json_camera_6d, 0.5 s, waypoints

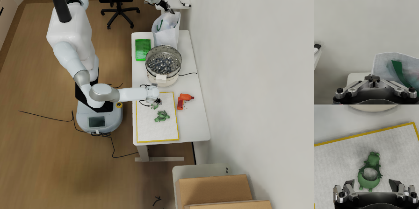R -18 -7 1503, 6 21 98, 98 17 -9, 75. L 148 -796 1656, 73 25 64, 6 90 -42, 3. Camera 1415, 0 -45 -89
{"right": {"position": [-0.018, -0.007, 1.503], "rotation": [0.187, -0.963, 0.194, 0.981, 0.171, -0.094], "gripper": 0.075}, "left": {"position": [0.148, -0.796, 1.656], "rotation": [0.685, -0.346, -0.641, 0.063, 0.905, -0.421], "gripper": 0.003}}

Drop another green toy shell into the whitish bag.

{"right": {"position": [-0.021, 0.003, 1.544], "rotation": [0.190, -0.962, 0.197, 0.980, 0.176, -0.087], "gripper": 0.034}, "left": {"position": [0.148, -0.796, 1.655], "rotation": [0.686, -0.346, -0.640, 0.063, 0.905, -0.422], "gripper": 0.000}}
